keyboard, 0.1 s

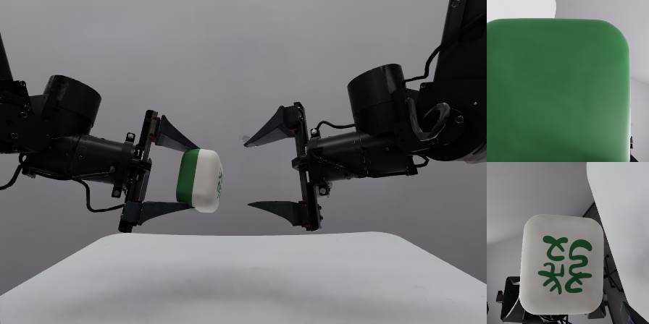R 15 29 370, -87 19 45, 5 95 -30, 88. L -74 35 373, 90 24 37, 11 -94 33, 78. Camera 203, 0 3 100, 100 1 0

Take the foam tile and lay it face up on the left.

R> a3 w1 k1 j1 L> f1 k1 l1 x5
